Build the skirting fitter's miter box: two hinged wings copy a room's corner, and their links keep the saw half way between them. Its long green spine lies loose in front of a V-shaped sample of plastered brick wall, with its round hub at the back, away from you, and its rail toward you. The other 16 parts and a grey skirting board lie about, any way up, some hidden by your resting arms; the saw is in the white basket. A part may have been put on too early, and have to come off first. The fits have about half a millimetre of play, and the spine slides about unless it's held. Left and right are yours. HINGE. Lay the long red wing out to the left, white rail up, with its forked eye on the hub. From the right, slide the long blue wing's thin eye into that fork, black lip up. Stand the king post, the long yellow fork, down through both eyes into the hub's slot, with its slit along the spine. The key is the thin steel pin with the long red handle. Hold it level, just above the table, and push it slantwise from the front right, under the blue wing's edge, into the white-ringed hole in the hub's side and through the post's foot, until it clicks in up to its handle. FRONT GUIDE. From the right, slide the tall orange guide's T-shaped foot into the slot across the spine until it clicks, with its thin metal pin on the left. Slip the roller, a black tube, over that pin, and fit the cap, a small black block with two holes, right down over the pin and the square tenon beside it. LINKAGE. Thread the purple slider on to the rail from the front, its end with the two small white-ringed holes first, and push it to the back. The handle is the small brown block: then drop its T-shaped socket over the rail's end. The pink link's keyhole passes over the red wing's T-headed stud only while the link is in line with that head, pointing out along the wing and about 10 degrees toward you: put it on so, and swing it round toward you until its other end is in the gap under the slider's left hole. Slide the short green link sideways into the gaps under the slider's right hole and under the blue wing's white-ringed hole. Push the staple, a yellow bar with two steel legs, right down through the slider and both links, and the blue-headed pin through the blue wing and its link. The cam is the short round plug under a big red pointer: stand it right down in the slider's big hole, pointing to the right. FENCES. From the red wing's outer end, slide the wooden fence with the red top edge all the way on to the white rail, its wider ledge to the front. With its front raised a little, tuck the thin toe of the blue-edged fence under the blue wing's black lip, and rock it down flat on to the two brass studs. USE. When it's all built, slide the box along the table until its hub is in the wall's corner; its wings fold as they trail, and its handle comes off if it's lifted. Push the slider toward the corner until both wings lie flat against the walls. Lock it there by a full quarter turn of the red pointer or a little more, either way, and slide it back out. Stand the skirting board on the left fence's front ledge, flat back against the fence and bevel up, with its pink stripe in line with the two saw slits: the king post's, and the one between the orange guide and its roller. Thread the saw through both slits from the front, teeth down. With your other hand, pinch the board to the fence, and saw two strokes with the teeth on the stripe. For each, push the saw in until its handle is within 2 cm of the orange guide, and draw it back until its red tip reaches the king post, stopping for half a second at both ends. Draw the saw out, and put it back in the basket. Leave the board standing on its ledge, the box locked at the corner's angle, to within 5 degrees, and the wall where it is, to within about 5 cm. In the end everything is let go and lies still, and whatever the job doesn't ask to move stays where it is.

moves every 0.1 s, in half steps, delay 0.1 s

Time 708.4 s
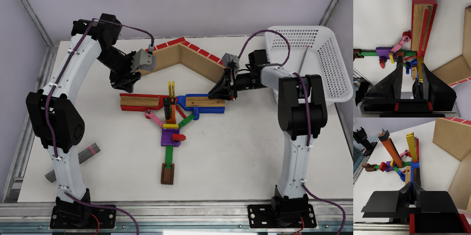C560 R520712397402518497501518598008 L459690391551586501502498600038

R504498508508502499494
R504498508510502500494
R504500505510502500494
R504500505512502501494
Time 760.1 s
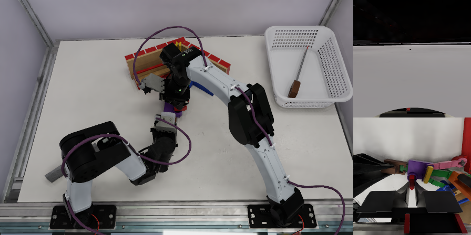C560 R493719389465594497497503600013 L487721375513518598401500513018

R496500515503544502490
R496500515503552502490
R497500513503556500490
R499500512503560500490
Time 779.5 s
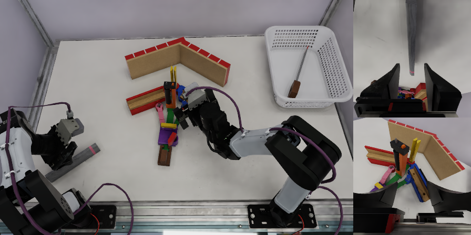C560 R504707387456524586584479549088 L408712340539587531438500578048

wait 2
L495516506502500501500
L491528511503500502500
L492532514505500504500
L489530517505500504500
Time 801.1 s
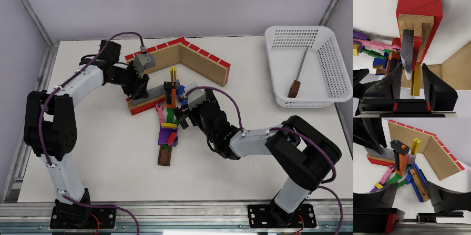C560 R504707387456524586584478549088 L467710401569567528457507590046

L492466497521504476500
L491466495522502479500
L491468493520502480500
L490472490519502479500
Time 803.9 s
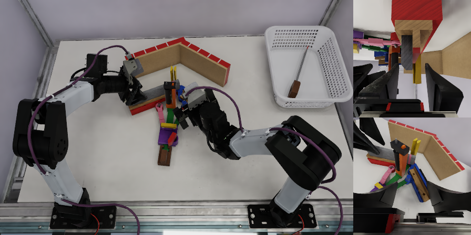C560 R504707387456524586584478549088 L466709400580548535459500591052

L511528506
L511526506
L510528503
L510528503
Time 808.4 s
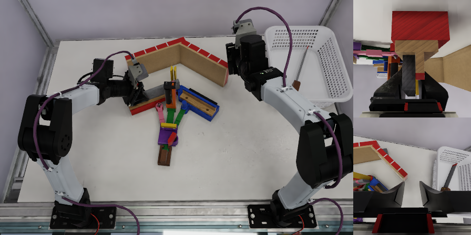C560 R548685417496546589598487512045 L468716400579550535459501591022

R589538509471526508500
R590538504471526508500
R589538503471526508500
R590538499473526509500
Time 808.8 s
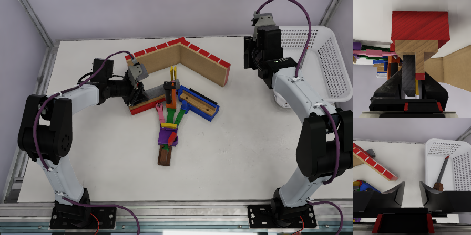C560 R560686419505553585599490501045 L468716400579550535459501591022

R590538494471526511500
R589538490471526511500
R589540486473526512500
R587542482472526514500
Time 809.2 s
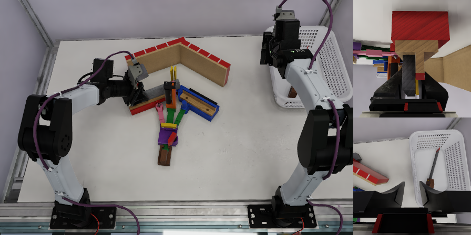C560 R575687420514560579599492488045 L468716400579550535459501591022

R586544478473526515500
R586548478473526515500
R584550474475526516500
R580554471475526516500
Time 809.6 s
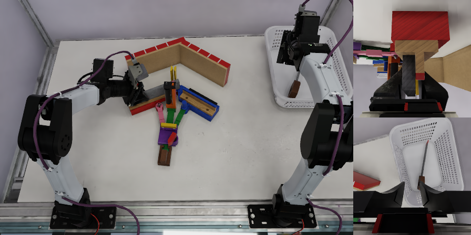C560 R590688419521566572597496475045 L468716400579550535459501591022

R564568473479522514500
R544578479480518513500
R528582484484512511500
R517584485484508511500
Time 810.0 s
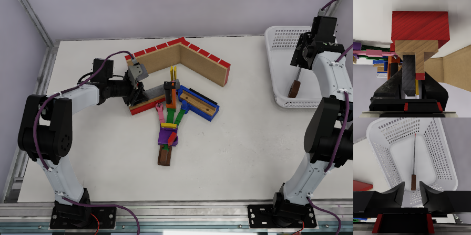C560 R602693416527571565593498464045 L468716400579550535459501591022

R508584486485506509500
R506576489489506507500
R505566494494504505500
R502562494494504505500
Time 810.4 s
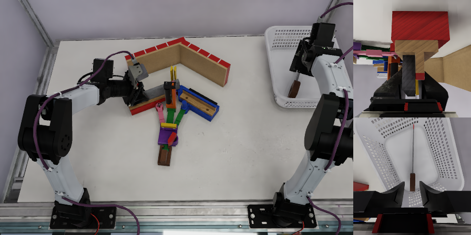C560 R603700414526574561593499462045 L468716400579551535459501591022

R504556495495504504500
R504554495495504504500
R503558492492504504500
R503556492492504504500
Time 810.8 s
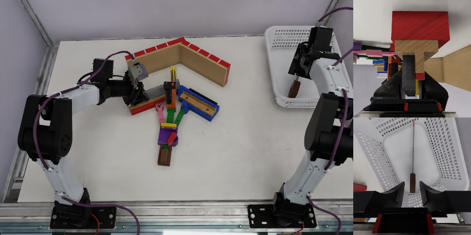C560 R603703414526574562593499462045 L468716400579551535459501591022

R503552492492504504500
R503548492492504504500
R502544491491504505500
R502542491491504505500
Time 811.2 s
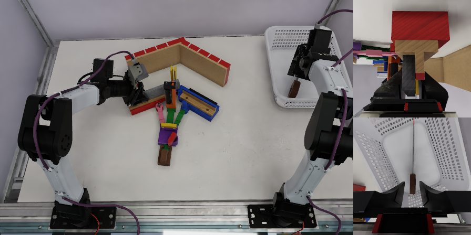C560 R603705414526574562593499462045 L468716400579551535459501591022

R502542491491504505500
R503542490491504505500
R503538490492502504500
R502526491495502504500
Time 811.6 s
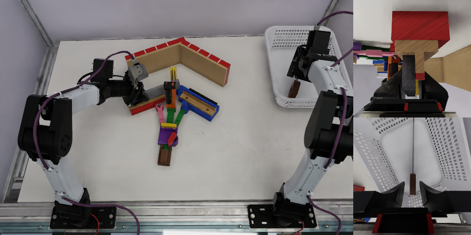C560 R604708414526575560592499461045 L468716400579551535459501591022

R501508496
R500496503
R500494503
R499496502
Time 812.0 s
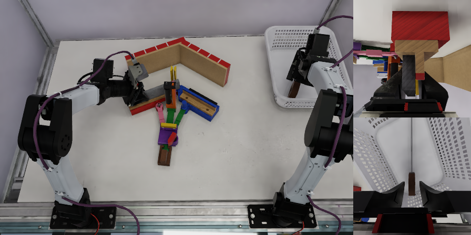C560 R604711413526577559592500460045 L468716400579551535459501591022

R499496502
R500496500
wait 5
R502512507502500497500
R503524512
R505530514504500495500
R503536512
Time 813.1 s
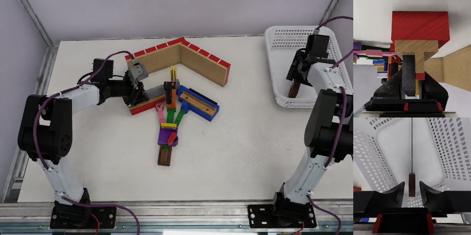C560 R604711414526576560592500460045 L468716400579551535459501591022

R502538507
R502536504
R502526504
R504524505497500498500
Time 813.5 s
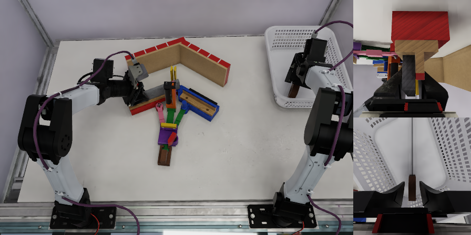C560 R604715414526575561592500460045 L468716400579551535459501591022

R502526504
R502526501
R501526498
R502526497494500498500
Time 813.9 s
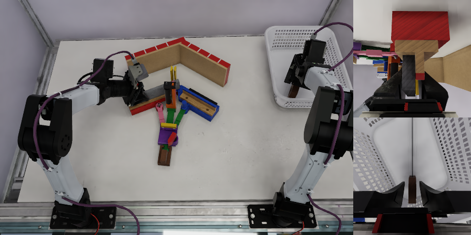C560 R604717415526575561592500460045 L468716400579551535459501591022

R501524498
R501520498
R501516498
R501512498
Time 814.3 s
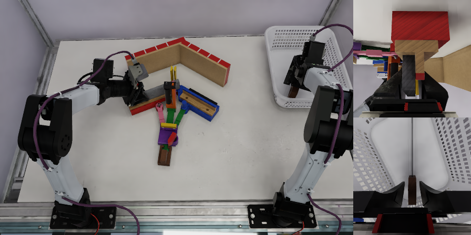C560 R604719415526576560592500460045 L468716400579551535459501591022

R503512500
R503512500
R503512500
R503508500
hold
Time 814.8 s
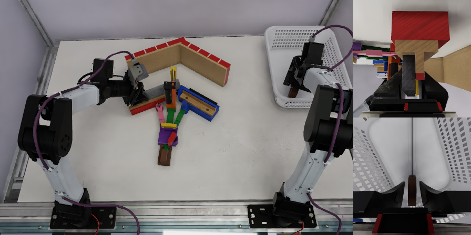C560 R604720414526576559592500460045 L468716400579551535459501591022

R504496501
R503496502
hold
hold
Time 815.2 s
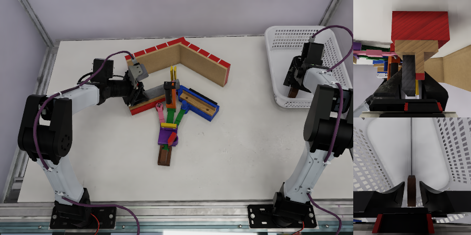C560 R605721414526577559592499460045 L468716400579550535459501591022

hold
hold
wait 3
R500498503502500501460
R499496502502500501460
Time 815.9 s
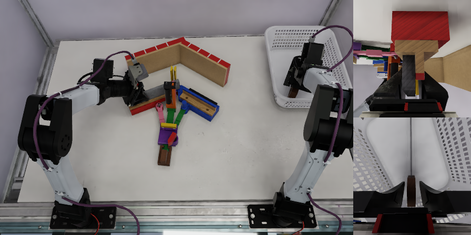C560 R605721414527577559592498460045 L468716400579550535459501591022

R499496502502500501470
R499496502502500501480
R499496502502500501480
R499496502502500501480
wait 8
R499476502
R499454502
R499428502
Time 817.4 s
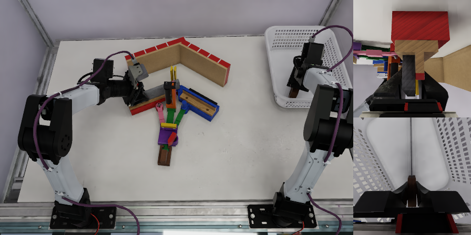C560 R605720414527577558592499460022 L468716400579550535459501591022

R500406500
R498376496
R496352489
R496332489508500499490
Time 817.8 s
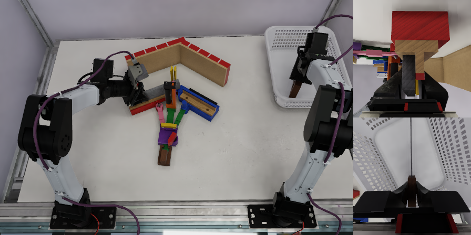C560 R605713416526577558592499460022 L468716400579550535459501591022

R497326488514500495490
R495332484519500495490
R495340484523500493490
R489344481528500494490
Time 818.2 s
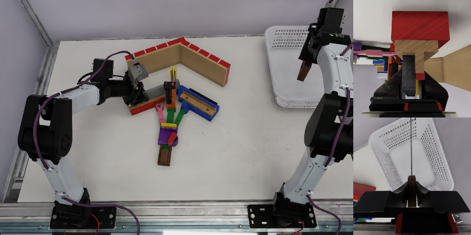C560 R605689419527572564592500460022 L468716400579550535459501591022

R479342481531500493490
R442358480530498498490
R406372481528496504490
R390404478519496507490
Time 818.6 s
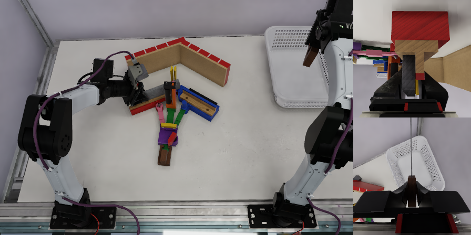C560 R602667418528561574592504462022 L468716400579550535459501591022

R394430476513498510490
R412448473509502512490
R422460467504506511490
R420458463504506511490
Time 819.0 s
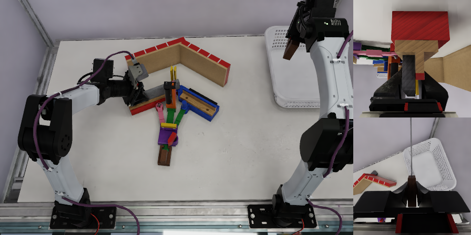C560 R584659417520559578594510468022 L468716400579550535459501591022

R418454462507506511490
R416452458509504512490
R421454454509506512490
R424456454507506511490
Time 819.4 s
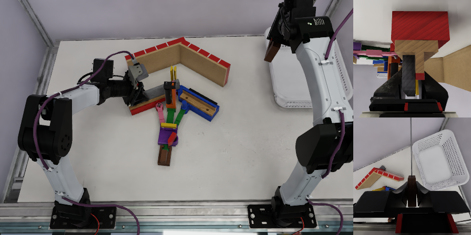C560 R570658415515561578594515470022 L468716400579550535459501591022

R427460451507506511490
R428464449505506509490
R430468446504506511490
R433468443503506510490
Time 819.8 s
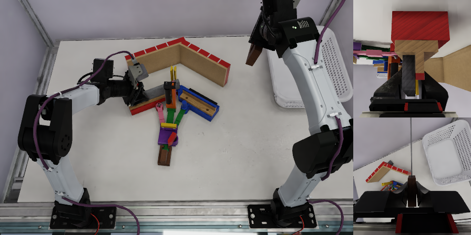C560 R554656409509562578594521473022 L468716400579550535459501591022

R435470440503506510490
R438468439504506508490
R442470435504506508490
R443470433504508508490
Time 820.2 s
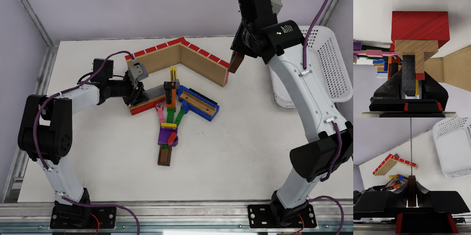C560 R542655402504564577594524475022 L468716400579550535459501591022

R447472431504508508490
R451472429502508507490
R455474427502508507490
R458474427502508507490
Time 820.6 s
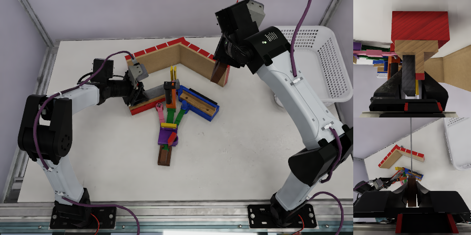C560 R527654392498566575593528478022 L468716400579550535459501591022

R462478425504508505490
R466480423504508505490
R470478421504508505490
R474480419503508502490
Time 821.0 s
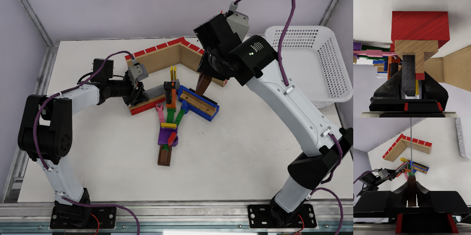C560 R516654381493567574593531480022 L468716400579550535459501591022

R477482419503506502490
R478482420504506501490
R483484421504506501490
R487486422506506502490
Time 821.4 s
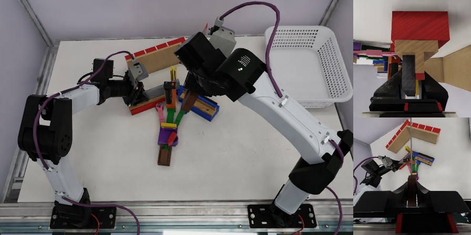C560 R506654368489569572593533483022 L468716400579550535459501591022

R490486421507506501490
R493490421507506501490
R497496422507506498490
R498498425508506496490
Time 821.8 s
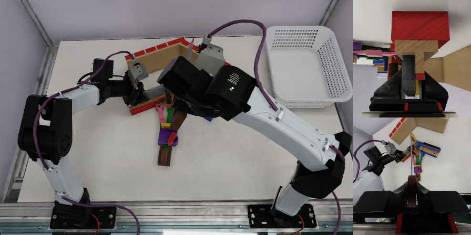C560 R498654354483569570593535487022 L468716400579550535459501591022

R498504428508506493490
R498512430510504490490
R495518435510504487490
R491536450509504482490
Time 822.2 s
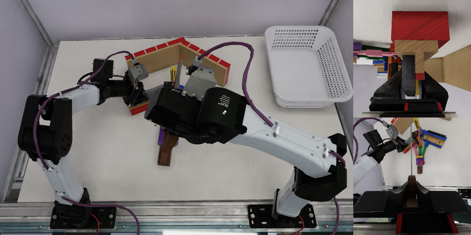C560 R493655339479569569593537491022 L468716400579550535459501591022

R484556462508504476490
R482566474509504472490
R486578492507506468490
R491588508507506465490
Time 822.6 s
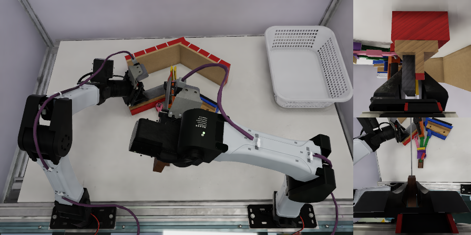C560 R487662330481572567595532494022 L468716400579550535459501591022

R496596522505506461490
R499602527503506460490
R496602528501504463490
R501596528498504466490
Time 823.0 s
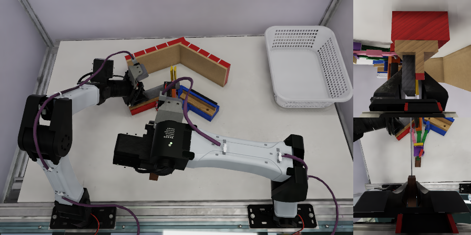C560 R482675330491575566598519492022 L468716400579550535459501591022

R506590525497502468490
R510580520498500470490
R513572515498500470490
R519554512500500474490
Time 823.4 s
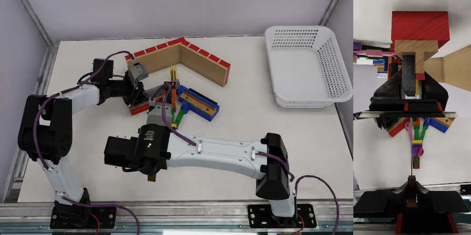C560 R480687333499577564599509490022 L468716400579550535459501591022

R523546516502500478490
R527540518502498481490
R528538522502498484490
R528532522504500485490
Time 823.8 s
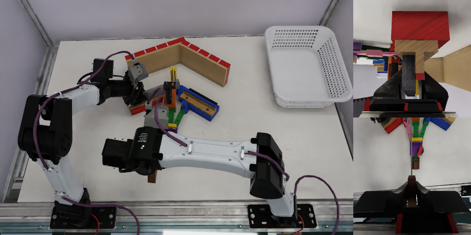C560 R479693334502578562599505490022 L468716400579550535459501591022

R525526520503500487490
R526518515504500488490
R528514516503498487490
R529512518504498485490
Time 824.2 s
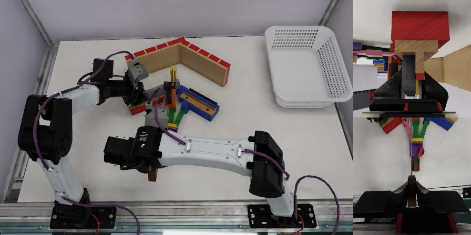C560 R479696336502578562599505490022 L468716400579550535459501591022

R531508519504498485490
R531508519504500485490
R532508514504500485490
R533508510504500485490
